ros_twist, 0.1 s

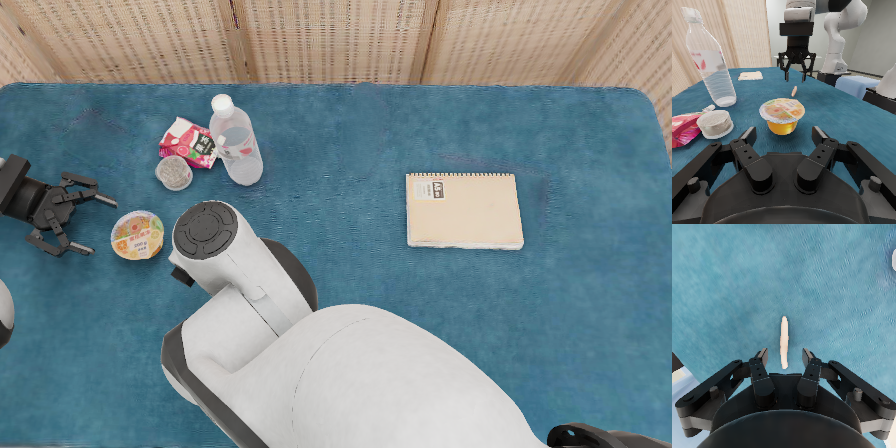R 421 150 61, 1 0 -100, 92 -38 0, 55. L 518 442 52, -16 -93 -32, -99 16 1, 85. Camera 256 -5 858, 37 4 -93, 12 -99 0

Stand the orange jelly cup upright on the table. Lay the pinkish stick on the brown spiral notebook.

right_twist: {linear: {x: 0.000, y: 0.006, z: -0.051}, angular: {x: 0.00, y: 0.00, z: 0.00}}
right_gripper: {position: 0.055}
left_twist: {linear: {x: -0.009, y: -0.077, z: -0.030}, angular: {x: 0.00, y: 0.00, z: 0.00}}
left_gripper: {position: 0.085}
